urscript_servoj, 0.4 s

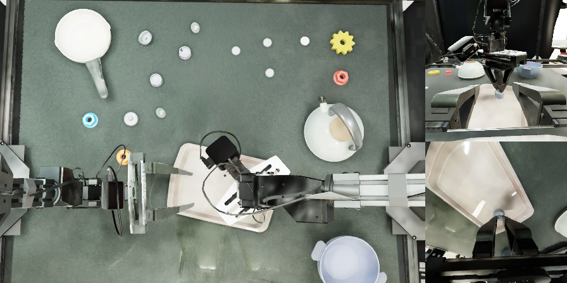R joints 1 17 17 -1 55 51, -7 -80 33, 0 0 -100, 64 -77 0, 8. L joints -2 27 59 -1 -90 1, 2 42 96, 1 -100 8, -100 -1 0, 51. Camera 7 17 856, 11 -3 -99, 0 -100 3
servoj([0.0100, 0.2934, 0.3036, -0.0125, 0.9650, 0.8818]) # right
rq_move(215) # right
servoj([-0.0303, 0.4774, 1.0349, -0.0196, -1.5668, 0.0163]) # left
rq_move(2) # left

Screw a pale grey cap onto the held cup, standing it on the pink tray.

servoj([0.0101, 0.2858, 0.2993, -0.0124, 0.9767, 0.8855]) # right
rq_move(255) # right
rq_move(0) # left
